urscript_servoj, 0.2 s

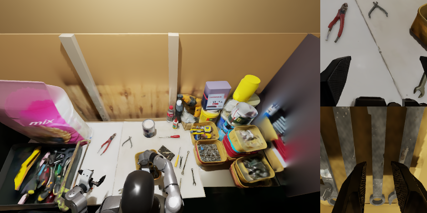R joints -94 -3 109 49 -13 -44 46, 257 34 15, -2 0 -100, -27 96 1, 27. L joints 23 39 73 -46 -19 72 -79, 160 291 187, 76 -27 -59, -31 -95 4, 82. Camera -50 -61 1051, 66 0 -75, 3 -100 2
servoj([-1.6471, -0.0603, 1.8948, 0.8543, -0.2189, -0.7734, 0.8051]) # right
rq_move(170) # right
servoj([0.3958, 0.6759, 1.2798, -0.8022, -0.3259, 1.2483, -1.3828]) # left
rq_move(0) # left

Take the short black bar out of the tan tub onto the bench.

servoj([-1.6411, -0.0538, 1.9001, 0.8683, -0.2207, -0.7793, 0.8051]) # right
rq_move(250) # right
